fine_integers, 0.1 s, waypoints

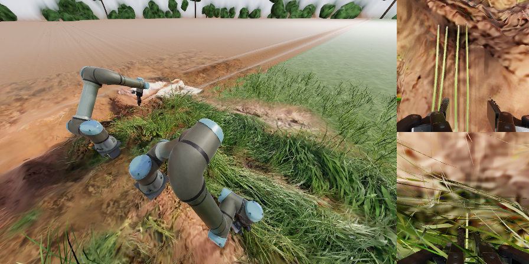R 149 -848 42, 0 0 -100, 33 95 0, 13. L 586 667 153, -35 16 -92, 42 91 0, 49. Camera -82 -706 969, 58 39 -71, 55 -83 0
14929,-84834,4161,5194,30971,37,1293,58590,66742,15318,-5997,-26900,-1183,4950

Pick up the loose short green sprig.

14980,-84922,3770,5210,30968,37,1392,58652,66788,15290,-5955,-26867,-1278,4959
